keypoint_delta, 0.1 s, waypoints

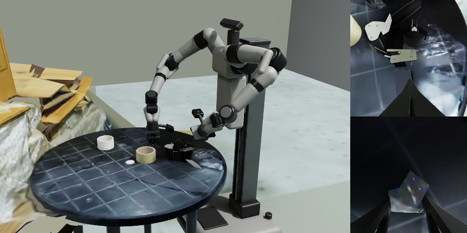R -115 815 1802, 0 100 0, 10 0 -99, 42. L 98 685 1578, -27 70 66, 93 0 38, 0. Camera 827, 0 34 94, 100 0 0

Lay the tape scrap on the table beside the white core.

R500490499501499497501499505 L499500500502500500502500501
